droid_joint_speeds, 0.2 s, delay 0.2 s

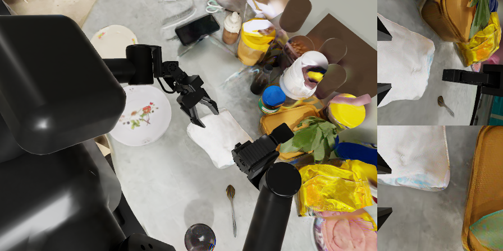R joints -25 -37 43 -92 -126 55 -80, 363 -173 74, 2 3 -100, -1 -100 -3, 46. L joints -1 20 -28 -86 -5 4 -51, 364 5 61, 17 -86 -48, -98 -19 0, 57. Camera 139 -203 978, 16 24 -96, 82 -57 0

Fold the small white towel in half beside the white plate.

[-0.25, -0.05, 0.42, 0.09, -0.05, -0.26, 0.15, 0.57, -0.06, -0.03, -0.05, 0.10, -0.02, -0.05, -0.02, 0.48]
